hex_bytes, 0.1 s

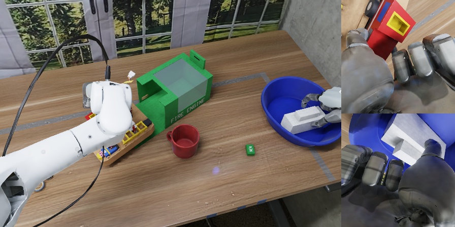R 468 785 602, -15 97 20, 25 23 -94, 58, tips -63 -128 235, -60 -197 237, -23 -143 136, -2 -144 133, 17 -151 126. L -200 740 565, -23 95 -20, -65 1 76, 51, tips -83 133 221, -85 198 222, -45 148 126, -24 150 123, -4 157 116. Camera 852, 0 79 61, 100 0 0

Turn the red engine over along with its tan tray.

7F67FF73A8008008005CC80080080080080080080080080080080080080080080085F7C57B680871F822F30800800800800800800800800800800800800800800800
